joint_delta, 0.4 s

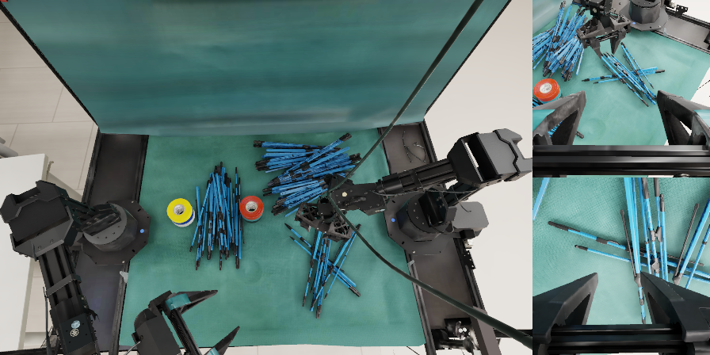R joints 6 -1 30 3 55 121, -45 -137 108, -5 8 -100, -44 -89 -5, 37. L joints -60 12 -16 64 94 -88, -258 96 365, 49 -76 -43, -84 -55 1, 70. Camera -287 19 980, 43 -2 -90, -4 -100 0

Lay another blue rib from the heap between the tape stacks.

R534421622512480569501 L500500500500500500501
